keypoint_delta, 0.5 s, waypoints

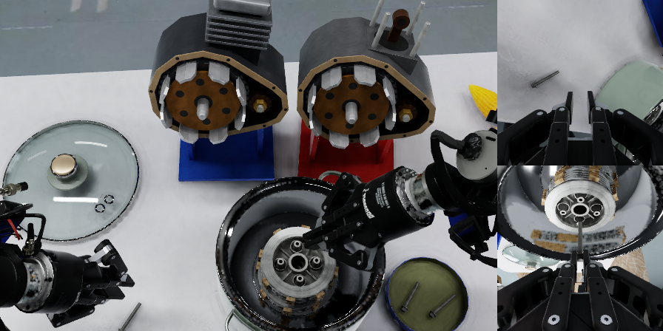R 88 722 266, -63 78 -4, 7 0 -100, 10. L -180 797 223, 45 87 20, 64 -47 61, 21. Camera 902, 0 89 46, 100 0 0

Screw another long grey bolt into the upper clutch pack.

R500500500500500491499500510 L508513516477526444444514481
